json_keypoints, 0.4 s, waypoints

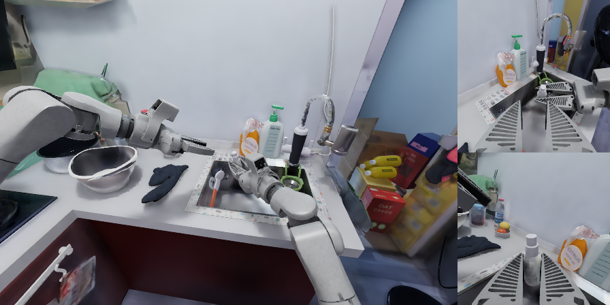R 618 -1 146, 89 41 -20, 45 -87 22, 33. L 571 102 234, 48 -70 -52, -82 -57 0, 47. Base. Camera 44 28 554, 84 0 -54, 0 -100 1
{"right": {"points": [510.8, -49.6, 170.6, 605.8, 22.4, 140.5, 629.5, -23.5, 152.3]}, "left": {"points": [513.2, 186.1, 296.6, 543.3, 82.9, 233.8, 598.3, 120.6, 233.6]}, "base": [0.0, 0.0, 0.000]}

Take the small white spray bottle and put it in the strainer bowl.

{"right": {"points": [513.2, -16.3, 189.3, 609.3, 52.1, 159.5, 628.2, 18.6, 170.2]}, "left": {"points": [513.9, 185.6, 298.6, 543.5, 81.8, 236.0, 600.2, 120.6, 236.1]}}
